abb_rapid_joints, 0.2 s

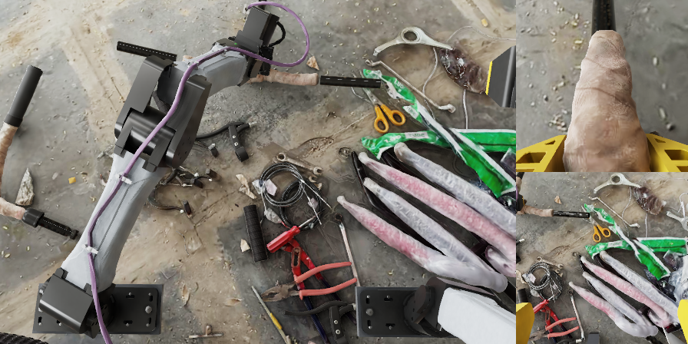R joints -14 77 98 -83 -6 -12, 273 -318 512, 48 0 -88, -1 -100 0, 93. L joints -27 164 119 -11 -14 -11, 568 25 68, 59 -3 -81, -17 -98 -10, 46. Camera 54 5 921, 25 0 -97, 1 -100 0
T_ROB_R: MoveAbsJ [-13.8,76.8,97.7,-83.3,-6.3,-11.6], vmax, fine, tool0;
T_ROB_R: g_MoveTo 93.0;
T_ROB_L: MoveAbsJ [-27.3,164.1,118.7,-11.0,-14.3,-11.0], vmax, fine, tool0;
T_ROB_L: g_MoveTo 45.7;

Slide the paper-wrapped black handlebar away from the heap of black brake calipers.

T_ROB_L: MoveAbsJ [-28.2,166.4,125.4,-12.7,-17.5,-15.1], vmax, fine, tool0;
T_ROB_L: g_MoveTo 0.0;
